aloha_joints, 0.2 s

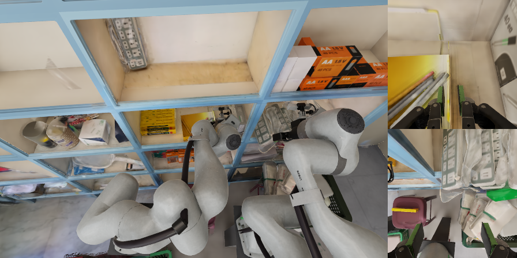R joints 3 -74 -18 -162 -15 110 -7, 282 -380 258, 37 4 -93, 9 -100 0, 87. L joints 64 -54 -111 -126 -10 168 -66, 508 -115 44, 75 13 -65, 17 -99 0, 24. Camera -128 -15 984, 53 3 -85, 3 -100 -1
[1.110, -0.936, -1.934, -2.202, -0.172, 2.925, -1.153, 0.27, 0.060, -1.294, -0.314, -2.830, -0.253, 1.922, -0.123, 0.99]

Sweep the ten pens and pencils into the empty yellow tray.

[0.936, -0.963, -1.809, -2.280, -0.165, 2.888, -1.181, 0.39, 0.060, -1.294, -0.314, -2.830, -0.253, 1.922, -0.123, 1.00]
